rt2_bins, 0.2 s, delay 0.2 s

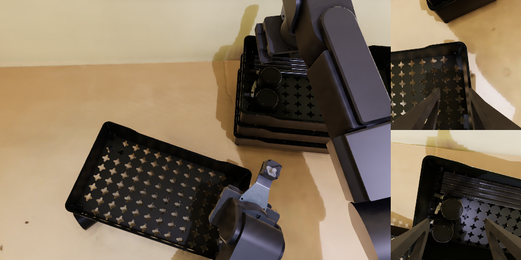R 666 -125 213, 24 2 -97, 12 -99 1, 74. L 418 -37 87, 52 1 -85, -39 -89 -25, 38. Camera 279 36 692, 43 1 -90, 0 -100 -1

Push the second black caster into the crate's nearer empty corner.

0 128 128 128 128 128 128 61 128 128 128 128 128 128 155
